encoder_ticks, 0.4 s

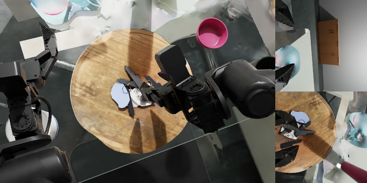R joints -23 -39 74 -118 -86 24 -71, 274 -47 109, 42 9 -90, 24 -97 2, 43. L joints 20 8 1 -108 5 7 -5, 485 232 219, 96 -11 -24, -12 -99 -1, 95. Camera 203 141 867, 7 -18 -98, -32 -94 15
1789,1604,2895,706,1074,2322,1245,43,2280,2135,2060,817,2105,2128,1989,95

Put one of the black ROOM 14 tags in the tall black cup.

1808,1632,2913,739,1148,2280,1273,22,2280,2135,2060,817,2105,2128,1989,95
